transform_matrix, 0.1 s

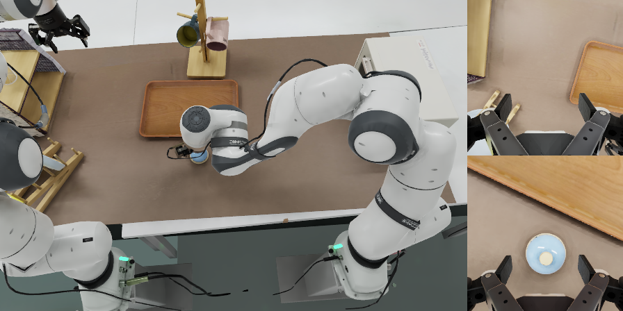R 350 95 54, 27 11 -96, 37 -93 0, 87. L 583 442 325, 8 0 -100, 16 -99 1, 88. Camera -183 -15 1042, 45 -1 -89, -7 -100 -2
right matrix: 0.888 0.371 0.273 0.350 0.355 -0.929 0.109 0.095 0.294 -0.001 -0.956 0.054; gripper: 0.087
left matrix: 0.984 0.159 0.084 0.583 0.159 -0.987 0.001 0.442 0.083 0.013 -0.996 0.325; gripper: 0.088

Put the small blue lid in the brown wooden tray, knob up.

right matrix: 0.889 0.370 0.271 0.350 0.353 -0.929 0.111 0.094 0.293 -0.003 -0.956 0.053; gripper: 0.088
